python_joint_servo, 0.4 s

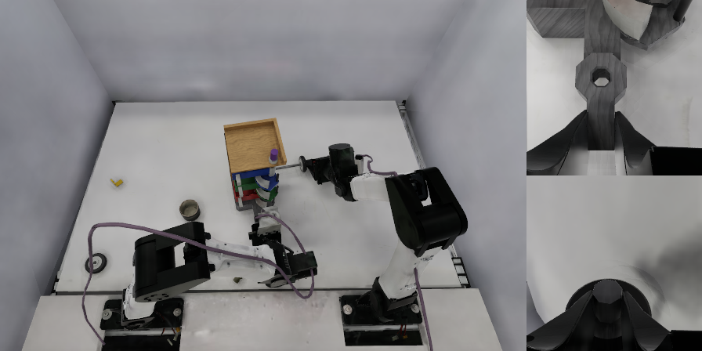R joints 15 105 46 19 3 92, 436 -166 44, 76 14 -64, -62 -13 -77, 17. L joints -79 115 66 -39 -70 -88, 212 -1 51, 93 17 -33, 18 -98 0, 16. Camera -109 9 852, 53 -2 -85, -2 -100 1
right.servo_j([0.254, 1.828, 0.812, 0.323, 0.055, 1.601])
right.gripper.move(0.017)
left.servo_j([-1.384, 2.009, 1.155, -0.688, -1.226, -1.537])
left.gripper.move(0.016)

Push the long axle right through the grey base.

right.servo_j([0.273, 1.848, 0.808, 0.349, 0.044, 1.644])
right.gripper.move(0.000)
left.servo_j([-1.377, 2.011, 1.148, -0.683, -1.195, -1.544])
left.gripper.move(0.000)
